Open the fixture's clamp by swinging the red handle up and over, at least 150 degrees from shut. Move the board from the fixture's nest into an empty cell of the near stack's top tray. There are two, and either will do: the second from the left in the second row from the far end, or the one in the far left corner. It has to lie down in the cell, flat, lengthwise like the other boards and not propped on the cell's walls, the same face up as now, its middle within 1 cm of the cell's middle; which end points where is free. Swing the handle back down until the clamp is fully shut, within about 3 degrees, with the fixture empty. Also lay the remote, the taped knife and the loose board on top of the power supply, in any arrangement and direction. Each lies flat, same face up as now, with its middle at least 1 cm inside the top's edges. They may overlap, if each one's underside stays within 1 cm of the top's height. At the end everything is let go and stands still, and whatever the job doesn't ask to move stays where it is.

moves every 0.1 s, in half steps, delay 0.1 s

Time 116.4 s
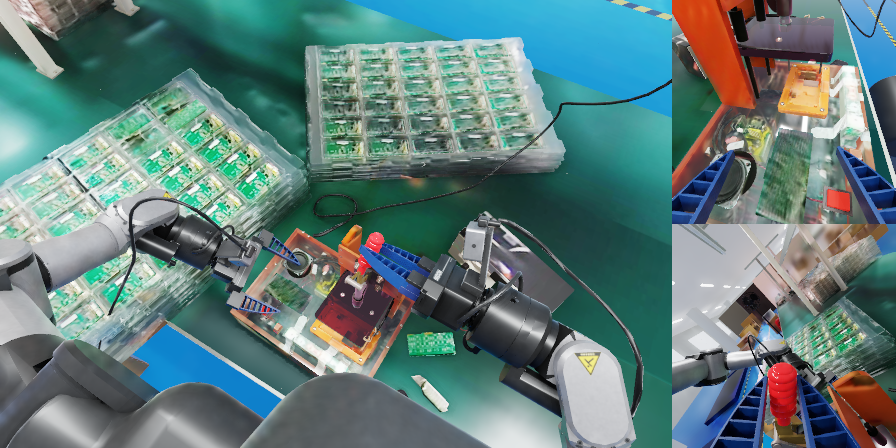C562 R515632310417501555545560567028e583648208 L482699318585546474471501404101e399626290

R489496483533500480490 L496498497498476501500
R489498483533500480490 L498498496500474500500
R489500483531502481490 L498498496497474499500
R489502483530502480490 L498498496497476499500
R489504483532502479490 L496498497500476500500
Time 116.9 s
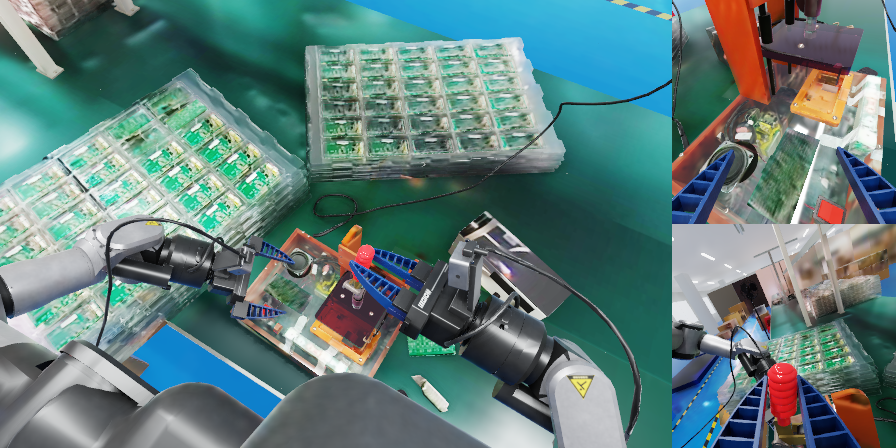C562 R512632305417500555553527580028e580650204 L482698318588546494493500400101e391623281

R489504483533500480490e479516482 L496498497500476500500
R489506483531500481490 L496498497498476501500
R490508485531502481490 L499496498497476499500
R490510485532502479490 L498496496497476499500
R490510485530502480490 L498498496498476501500
